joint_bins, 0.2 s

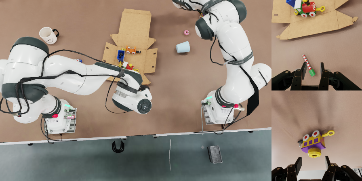R joints 32 56 -29 -74 -17 106 -60, 681 -537 100, -14 -69 -71, 98 -19 -1, 60. L joints -89 17 -6 -129 30 125 -97, 46 56 92, 40 22 -89, -27 -90 -35, 38. Camera -255 16 1139, 31 0 -95, -6 -100 -1

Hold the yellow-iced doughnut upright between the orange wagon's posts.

128 128 128 127 128 129 129 174 128 128 128 128 128 128 128 106
